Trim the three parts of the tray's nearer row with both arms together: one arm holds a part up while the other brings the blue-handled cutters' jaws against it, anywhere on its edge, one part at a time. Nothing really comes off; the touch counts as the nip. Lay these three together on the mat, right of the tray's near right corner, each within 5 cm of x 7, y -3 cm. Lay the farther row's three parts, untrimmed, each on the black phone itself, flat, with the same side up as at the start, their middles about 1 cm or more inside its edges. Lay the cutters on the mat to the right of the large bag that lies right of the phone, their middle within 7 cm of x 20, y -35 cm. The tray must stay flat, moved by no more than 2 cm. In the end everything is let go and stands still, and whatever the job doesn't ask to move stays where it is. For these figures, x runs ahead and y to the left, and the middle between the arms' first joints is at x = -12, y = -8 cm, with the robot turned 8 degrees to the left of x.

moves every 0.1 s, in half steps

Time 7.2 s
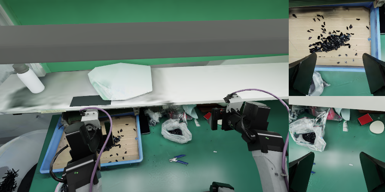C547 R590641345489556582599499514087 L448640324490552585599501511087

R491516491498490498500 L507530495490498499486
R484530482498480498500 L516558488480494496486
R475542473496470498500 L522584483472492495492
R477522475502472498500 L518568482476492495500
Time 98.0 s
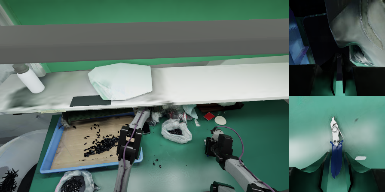C547 R602713336510574567599501485027 L502713383498592540600502502008

R501502508504500498529 L498504496498500500508
R502502504 L506504497498496496500
L506506497498496496500
L506504497498496496500
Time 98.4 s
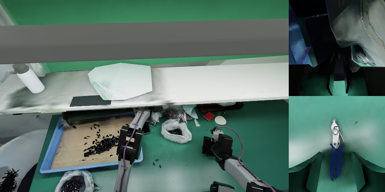C547 R602713338510572568599500485057 L501712383496591540600504500015

L504504497498496496500
R498472496 L506500499498496496500
R499442494 L506496499498496496500
R499414492 L508492501498496496500
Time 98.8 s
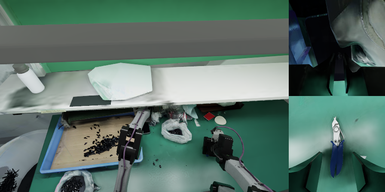C547 R601710337510573568599500485057 L501712383496591540600504500015

R501392492 L506488501498496496500
R500394482 L506482499498496496500
R498406468492500501500 L506478499498496496500
R497412459490500503500 L509476495498496496500
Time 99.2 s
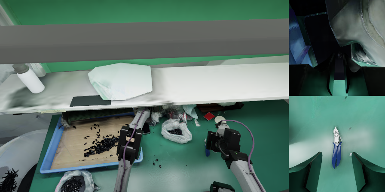C547 R602696338511570571599500485057 L501712383497592539600504500015

R497410459490500503500 L507474495500494496500
R497408457492500503500 L507472493502494496500
R498436464492500501500 L509470475502494496500
R500464470494500501500 L514468455502494496500
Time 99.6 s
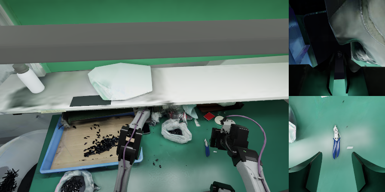C547 R602682335511571570599500484057 L501712381497592540600503500016

R497486475492498501500 L519466428500494496500
R500486482 L523462412500494496500
R501482488 L522460432502496496500
R503478494 L528456437509496495500
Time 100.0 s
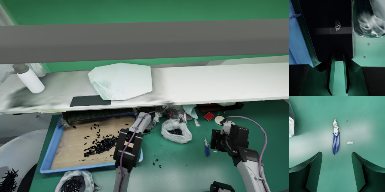C547 R602683332511574566599500484057 L502713368496593536600504501016

R500478498 L529450441515496494500
R498484498 L529444425515496494500
R496492498 L531438459519496492500
R496498500 L530416482528492489500
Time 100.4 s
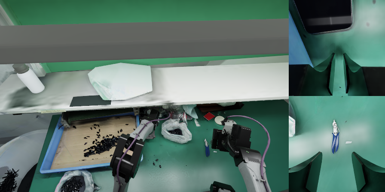C547 R602681332511573567599500485057 L504713351495595530600505498016

L526412481529486489500
L524406465529484491500
L526410485531484492500
L520404486527478491500
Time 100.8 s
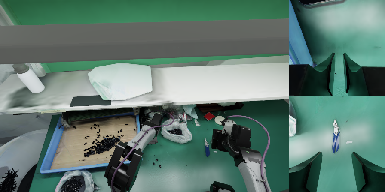C547 R601681332510573567599500485057 L507708342496594534600504501016

L509404477523472493500
L505400460519468492500
L504410468517474494500
L477418475515470494505
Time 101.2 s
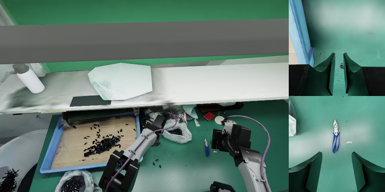C547 R601681332510573567599500485057 L508700335494593535599502511016

L451428476511464493505
L433428470511460493500
L417432484513460494500
L412442497513464494500
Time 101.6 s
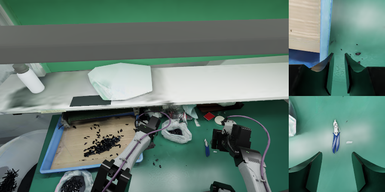C547 R601681332510573567599500485057 L499696329491594532597501526020

L407454505513466495500
L425462505510476499500
L425462505510478499500
L425462505510482499500
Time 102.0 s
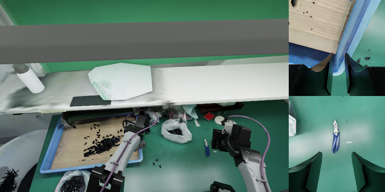C547 R601681332510573567599500485057 L487695328487595528592501540020

L411462503510480497500
L431462504512486497500
L437458504514488498500
L435458506515488496500
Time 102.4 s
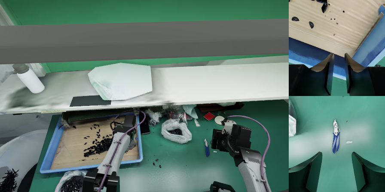C547 R601681332510573567599500485057 L474696327483595525587502550020

L423460505513484495500
L435460506512486497500
L445480507510490497506
L447496508508490497506
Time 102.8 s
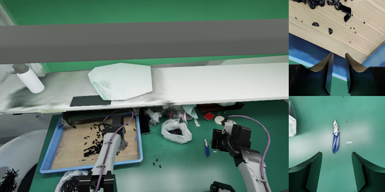C547 R601681332510573568599500485057 L463696325482596521581502558024

L442510509508490497500
L456500517512492499500
L479510528514500502500
L494514535514504502500
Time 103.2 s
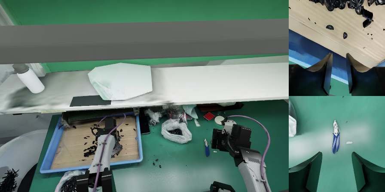C547 R601681332510573568599500485057 L456701321482597515578504563026

L495520538514502502500
L495514538516502502500
L495506540518502502500
L495500542518502502500
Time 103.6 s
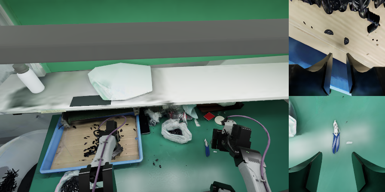C547 R601681332510573568599500485057 L456707321483598513578506562026

L495498542518502502500
L495498538516502502500
L496498536516502502500
L495498538516502502500
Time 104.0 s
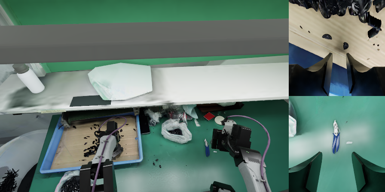C547 R601681332510573568599500485057 L456710321483598512578506562026

L495492538516500502500
L495486538518500502500
L496482536518500502500
L496480536518500502500
L496480536518500502500
L496480536518500502500
L496480536518500502500
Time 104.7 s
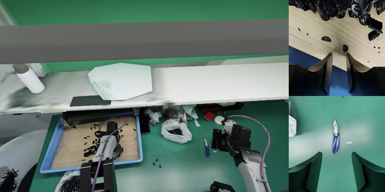C547 R601681332510573568599500485057 L456711322483598513578506562026

L496482534518500502500
L497482526514500502500
L499484512508500501500
L500486504
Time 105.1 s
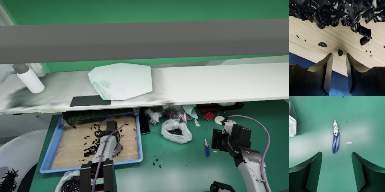C547 R601681332510573568599500485057 L456710326482597519578502562026

L500490502
L500494500
L500496500
hold
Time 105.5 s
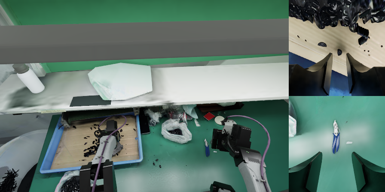C547 R601681332510573568599500485057 L456709326482596520578502562026

L500498496
L500500496
hold
hold
L500500496
L500502496
L500502496
L500502496
L500502496
L500502496
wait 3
L502504498
L504510497
L502510496
L502510496
L502514496
L502516496
L502520496
L503524494
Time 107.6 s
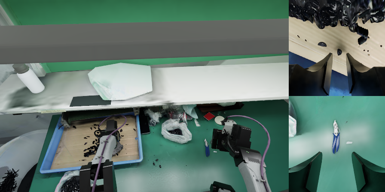C547 R601681332510573568599500485057 L456709326482596520578502562026

L503524494
L502520496
L502518500
L502518500
L502518500
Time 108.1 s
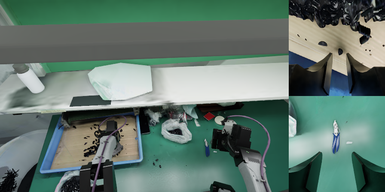C547 R601681332510573568599500485057 L456709326482596519578502562026

L502518500
L502516500
L502512502
L502508502
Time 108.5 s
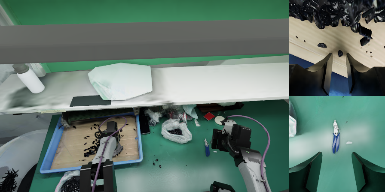C547 R601681332510573568599500485057 L456711326482596520578502562026

L502506500
L502506498
L502506498
L500506498
L500506498
L500506498498500500474
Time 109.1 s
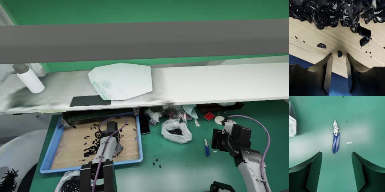C547 R601681332510573568599500485057 L456711326483596521578501562019

L500506498498500500474
L497504494496500502488
L495506489494498501494
L495506489494498501494
L495504489494498501494
L495458489498498502494
L495410491502498502494
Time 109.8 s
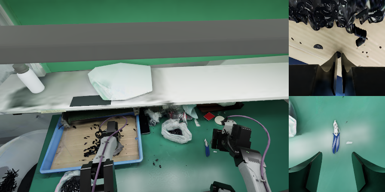C547 R601681332510573568599500485057 L457710327483596521579500562007

L515376496508504503494
L534350500516508504494
L561384493512514503494
L574430485505516505494
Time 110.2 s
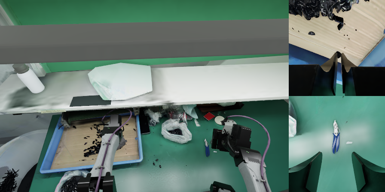C547 R601681332510573568599500485057 L465694330486594530584495554007

L577468481499514506494
L548476484499506506494
L543474491503504506494
L549474498505506507494
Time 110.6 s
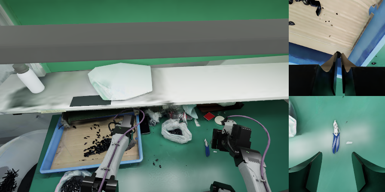C547 R601681332510573568599500485057 L477694329488594531589496545007

L564474502507510509494
L550474504507508507494
L547476508507506507494
L549478512507506507494
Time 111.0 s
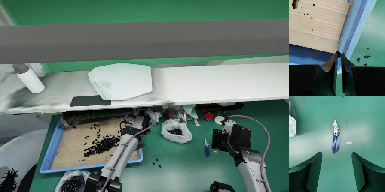C547 R601681332510573568599500485057 L489693329491594533593497535007

L565476516509510507494
L551478512507506507494
L546482520509508507494
L549486528509510507494
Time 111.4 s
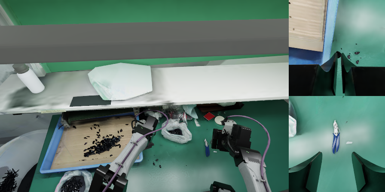C547 R601680332510573568599500485057 L500694330492593535597498526007

L562490536511516507494
L546486532511510505494
L522496551514512504494
L503508573516514504494
